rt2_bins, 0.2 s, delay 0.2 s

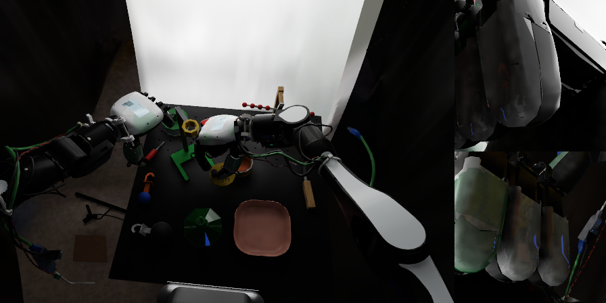R 477 37 60, -69 37 -63, -47 -88 0, 23, tips 39 96 69, 40 48 74, 24 75 5, 40 72 -8, 55 71 -20. L 532 185 93, 1 -36 -93, 86 -48 19, 95, tips 11 -132 82, 13 -12 86, 14 -73 18, 31 -74 7, 48 -74 -3. Camera 138 -16 740, 51 3 -86, 7 -100 1

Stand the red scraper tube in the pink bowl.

0 129 128 129 128 128 127 172 128 128 128 128 128 128 128 128 128 128 128 128 128 128 128 130 127 129 128 127 128 0 128 128 128 128 128 128 128 128 128 128 128 128 128 128 128
